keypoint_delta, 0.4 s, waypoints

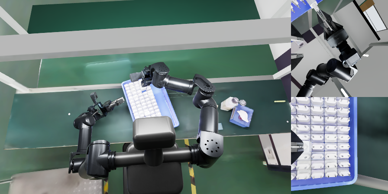R -23 1074 434, -27 96 -9, -33 0 95, 4. L -165 1021 305, 90 -23 36, 4 -79 -61, 24. Camera 1250, -1 95 31, 100 1 0

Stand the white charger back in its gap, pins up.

R500504500498501504501501496 L500500500500504503500496497
